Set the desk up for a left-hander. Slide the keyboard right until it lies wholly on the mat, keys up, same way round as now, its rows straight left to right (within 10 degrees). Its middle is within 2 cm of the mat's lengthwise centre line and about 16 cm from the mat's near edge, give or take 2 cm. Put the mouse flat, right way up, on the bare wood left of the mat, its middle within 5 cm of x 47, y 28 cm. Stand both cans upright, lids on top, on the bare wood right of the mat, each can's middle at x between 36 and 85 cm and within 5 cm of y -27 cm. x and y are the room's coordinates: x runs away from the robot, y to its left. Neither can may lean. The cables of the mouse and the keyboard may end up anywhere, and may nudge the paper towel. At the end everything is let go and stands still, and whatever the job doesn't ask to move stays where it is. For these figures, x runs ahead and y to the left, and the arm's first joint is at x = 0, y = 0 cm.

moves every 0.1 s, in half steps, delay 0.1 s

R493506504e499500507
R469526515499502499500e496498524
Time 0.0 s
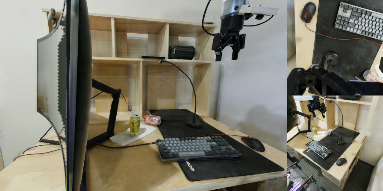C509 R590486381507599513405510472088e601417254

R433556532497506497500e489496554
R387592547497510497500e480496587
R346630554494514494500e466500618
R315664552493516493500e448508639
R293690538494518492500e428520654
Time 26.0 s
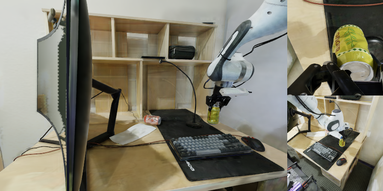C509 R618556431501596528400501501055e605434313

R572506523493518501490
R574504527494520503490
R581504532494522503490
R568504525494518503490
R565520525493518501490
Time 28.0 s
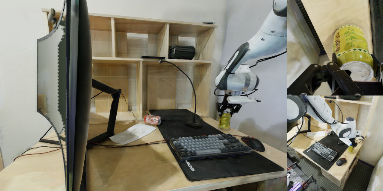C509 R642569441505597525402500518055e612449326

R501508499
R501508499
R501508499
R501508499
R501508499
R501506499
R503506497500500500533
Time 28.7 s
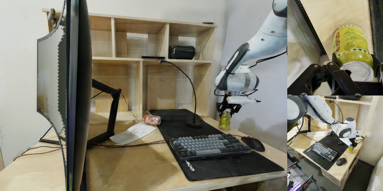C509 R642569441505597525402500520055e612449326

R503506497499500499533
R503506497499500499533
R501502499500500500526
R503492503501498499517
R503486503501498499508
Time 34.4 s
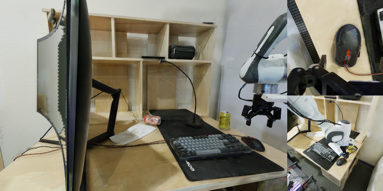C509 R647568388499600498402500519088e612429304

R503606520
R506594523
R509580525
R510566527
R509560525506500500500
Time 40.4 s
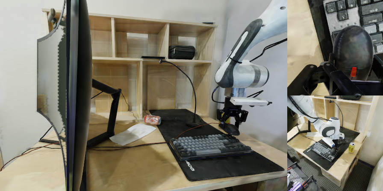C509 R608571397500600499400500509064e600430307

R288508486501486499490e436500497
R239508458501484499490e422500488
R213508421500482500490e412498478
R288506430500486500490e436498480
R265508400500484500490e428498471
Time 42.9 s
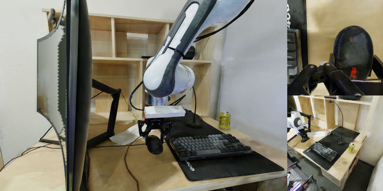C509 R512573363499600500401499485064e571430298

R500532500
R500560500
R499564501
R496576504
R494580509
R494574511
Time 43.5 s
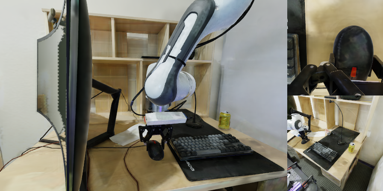C509 R513581362500600499401500485064e569433301

R495568514
R493548516
R490532519
R490522519
R490516519
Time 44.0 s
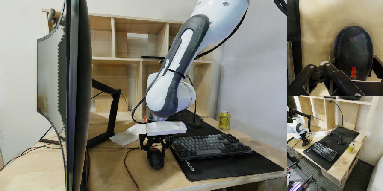C509 R513587361499600499401499485064e567436305

R492516517501500499525
R492516517501500499525
R493516516501500499525
R494514509501500499518
R496512504500500500510
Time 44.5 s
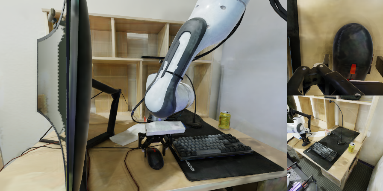C509 R513589364500600500401500485087e566437306

R497506500
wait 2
R501496499
R503496497
R503496497
R503496497
R501496496
R503468497
R503440497
R506402506
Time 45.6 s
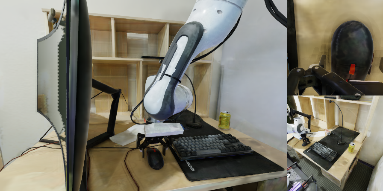C509 R511588365499600501401499485088e566437305

R510374510
R517372514
R520380520494498497500
R517420511493498499500
R511456500493498499500
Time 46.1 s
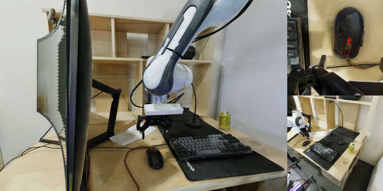C509 R512568371499600503401500486088e571430299

R507484490493498499500
R504498484490496499500
R504500484490496499500
R503498486492496500500
R501496490494498500500
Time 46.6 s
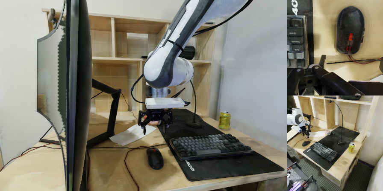C509 R513567370500600501401500485088e573429297

R501496496
R500496500
R500496500
hold
hold
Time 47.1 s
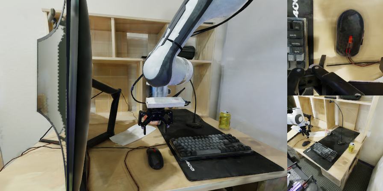C509 R513567369500600500401500485088e574429297

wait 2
R499498504e500500500
R496498518500494500500e497504509
R491496538503486500500e495512517
R487496565504476501500e490520530
R483500589504468501500e485532547
R480508615506460500500e480546561
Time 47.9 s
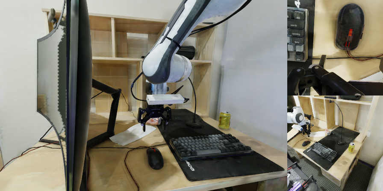C509 R512563375498600501403499475088e573430300

R480514635507454501500e475558574
R481520652508448500500e474568584
R486522663510444498500e474578589
R494524673513442496500e477586592
R501526677514440494500e480592592
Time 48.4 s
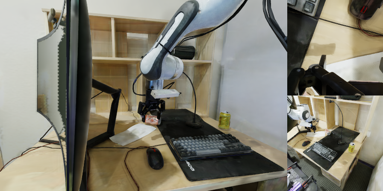C509 R510561399495600505416499446088e572437309

R511526678514438491500e483598592
R520528674515438490500e487602588
R528530669515440487500e488604584
R533532658515442487500e492604576
R536532647515446487500e494604569
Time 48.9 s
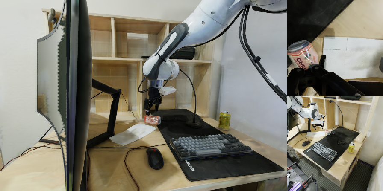C509 R515560427494599511442506419088e572450322

R536532633515450487500e495598562
R535532616514456486500e495592554
R532530599513464487500e495584545
R524530579510472487500e495574537
R515528559508480489500e492560528
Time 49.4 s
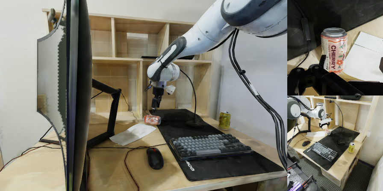C509 R522561445494599516465513407088e574460330

R506526540507486490500e490546519
R500526525506492491500
R499524518506494491500
R499524516504496493500
R499524513504498493500
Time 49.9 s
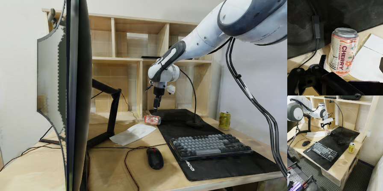C509 R523562449494598517469514406088e574464332

R499524513504498493500
R497524509504498493500
R496516507
R497508506
R500500506
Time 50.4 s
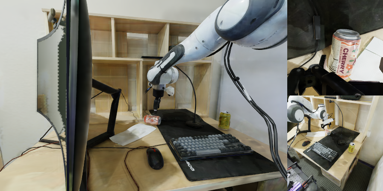C509 R523565449497598518472516405088e573467333

R501494504
R503494503
hold
hold
hold
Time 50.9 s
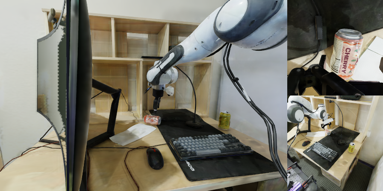C509 R523565450498598519471517406088e572468333

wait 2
R499522504503508508500
R499544510506514514500
R499572513504516516500
R499594516502514516500
R497586514500512514500
R493574516499508510500
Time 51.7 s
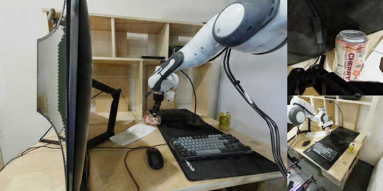C509 R523575452494597522463519409088e572472334

R489560520499504510500
R486550523499502507500
R486546523500502508500
R486534520499502507500
R486522514499502507500
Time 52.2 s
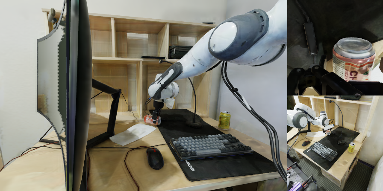C509 R523585454494597522462518410088e572479337

R487510513499502507500
R489504509499502507500
R489502506499500507460
R489504503497500506460
R490504502499500504460
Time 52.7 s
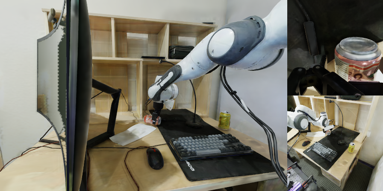C509 R523585456493597523460518410077e572482337

R494506500497498503460
R497504500499498501460
R500504497497498500460
R503506494497498500460
R503504494497498500460
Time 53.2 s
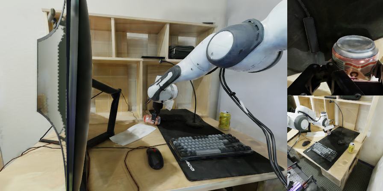C509 R521585456491597523460518410057e572483337

R504504493497500500460
R504504493
R504504493
R503504494
R503504494
R506482491
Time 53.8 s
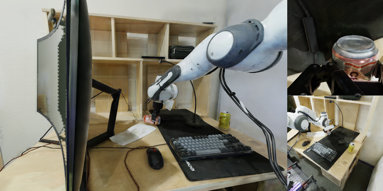C509 R521586456491597523460517410057e572483337

R507460487
R524436476
R536410466
R549402458
R555402453
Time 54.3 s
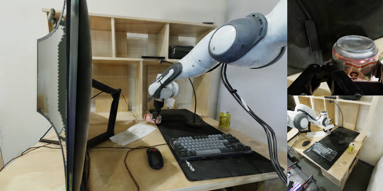C509 R524580455491597521460516410057e573477336

R542424457
R526448464
R511466474
R503476483
R501478490507500501490
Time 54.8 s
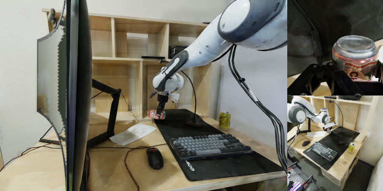C509 R529573450491598520460515409057e577466334

R504482493
R507490490
R507500490
R507506493
R504508499
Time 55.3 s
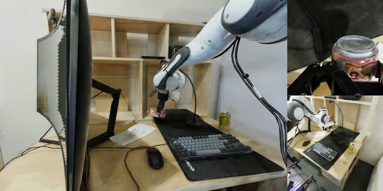C509 R529570449491597522461517410057e577463332

R503508503
R500504506
R497502506
R497500506
R496500507
R497500506
R497500506
R497500506
R496502504
R496502504
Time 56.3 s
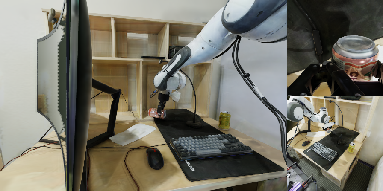C509 R530570449491597522460517410057e577462332

R497504503
R499504504
R500506503
R500506503
R501504501
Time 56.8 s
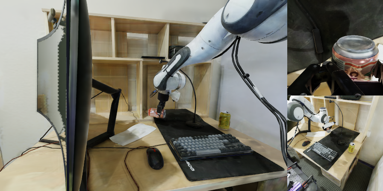C509 R529570449491597523460517410057e577463332

hold
hold
hold
hold
R527500484
R553500468497502500490
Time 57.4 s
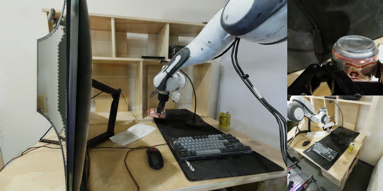C509 R530571450491597523460518410057e578463332

R555500467
R570494454496502501490
R577486444
R587482434496500504490
R566482438
